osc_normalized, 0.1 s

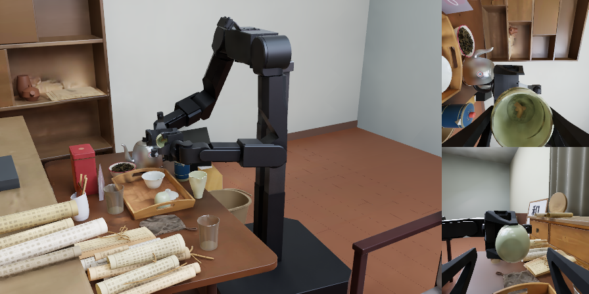R 462 -43 249, 16 93 34, 98 -17 -1, 84. L 470 17 252, 27 -96 -1, 1 0 100, 58. Base. Camera 846 1667 838, -33 -88 -34, -94 35 0

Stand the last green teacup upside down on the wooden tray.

[0.001, 0.003, -0.008, -0.014, 0.003, -0.001, -0.70, 0.000, 0.000, 0.000, 0.000, 0.000, 0.000, 0.14, 0.000, 0.000, 0.000]
